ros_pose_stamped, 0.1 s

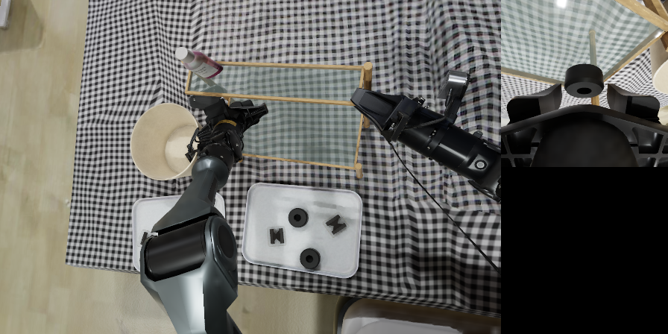R 483 223 367, 51 86 -1, 0 1 100, 9. L 510 495 197, 57 21 -80, -36 93 -1, 60. Camera 296 211 931, 11 31 -95, 8 -95 -30
right_pose: {position: {x: 0.4831, y: 0.2227, z: 0.3666}, orientation: {x: 0.186, y: 0.685, z: 0.679, w: 0.189}}
right_gripper: {position: 0.0090}
left_pose: {position: {x: 0.5102, y: 0.4947, z: 0.1972}, orientation: {x: -0.177, y: 0.931, z: 0.053, w: 0.314}}
left_gripper: {position: 0.0600}

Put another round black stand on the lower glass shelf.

right_pose: {position: {x: 0.4815, y: 0.2242, z: 0.3656}, orientation: {x: 0.185, y: 0.686, z: 0.678, w: 0.188}}
right_gripper: {position: 0.0000}
left_pose: {position: {x: 0.5036, y: 0.4913, z: 0.2152}, orientation: {x: -0.177, y: 0.926, z: 0.055, w: 0.329}}
left_gripper: {position: 0.0591}
